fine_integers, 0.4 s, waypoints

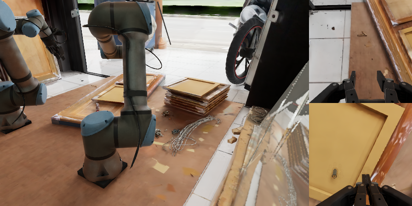R 590 -68 95, 0 0 -100, 65 -76 0, 4. L 434 436 282, 43 0 -90, 0 -100 0, 49. Camera -442 -845 575, 78 47 -41, 52 -85 0
58989,-6799,9527,29409,10950,7,361,43378,43634,28220,30645,-2,6858,4938

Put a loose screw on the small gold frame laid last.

59542,963,9206,28951,12110,10,31,43384,43648,28295,30625,84,6817,4960
